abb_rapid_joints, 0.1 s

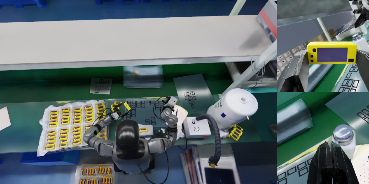R joints -26 -32 -26 -24 90 58 -67, 343 -279 163, 83 -29 -47, -44 -86 -25, 3. L joints -42 56 -65 14 -30 -60 3, 298 36 172, 44 -83 34, -70 -56 -46, 60. Camera -144 -36 1176, 49 -2 -87, -4 -100 0
T_ROB_R: MoveAbsJ [-26.0,-32.3,-26.2,-24.2,90.0,58.5,-67.3], vmax, fine, tool0;
T_ROB_R: g_MoveTo 2.8;
T_ROB_L: MoveAbsJ [-42.3,56.2,-65.1,14.5,-30.1,-59.7,2.5], vmax, fine, tool0;
T_ROB_L: g_MoveTo 60.1;

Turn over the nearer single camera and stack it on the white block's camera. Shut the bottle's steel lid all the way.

T_ROB_R: MoveAbsJ [-26.0,-32.3,-26.2,-24.1,90.1,58.5,-67.3], vmax, fine, tool0;
T_ROB_R: g_MoveTo 2.2;
T_ROB_L: MoveAbsJ [-42.9,54.4,-63.8,16.8,-30.4,-61.9,2.3], vmax, fine, tool0;
T_ROB_L: g_MoveTo 18.9;
